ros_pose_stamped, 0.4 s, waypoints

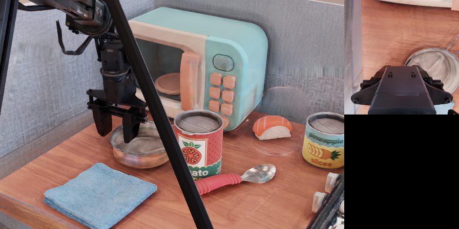R 373 168 25, 2 0 -100, 12 -99 0, 35. Camera -125 -269 411, 72 49 -48, 56 -83 0
pose: {position: {x: 0.3732, y: 0.1677, z: 0.0249}, orientation: {x: -0.998, y: -0.059, z: -0.009, w: 0.002}}
gripper: {position: 0.0347}

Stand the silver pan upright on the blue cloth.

pose: {position: {x: 0.3714, y: 0.1668, z: 0.0238}, orientation: {x: -0.998, y: -0.055, z: -0.005, w: 0.000}}
gripper: {position: 0.0000}
